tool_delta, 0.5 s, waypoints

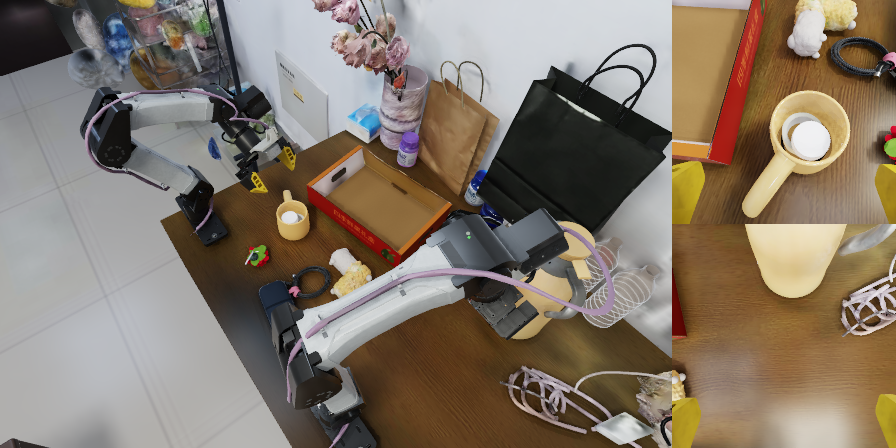R 246 601 297, 36 89 27, 57 2 -82, 94. L -150 759 697, 61 63 -48, -62 1 -79, 94. Camera 909, 0 81 59, 100 0 0

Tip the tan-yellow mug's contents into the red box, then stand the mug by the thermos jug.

L500518510492506503500
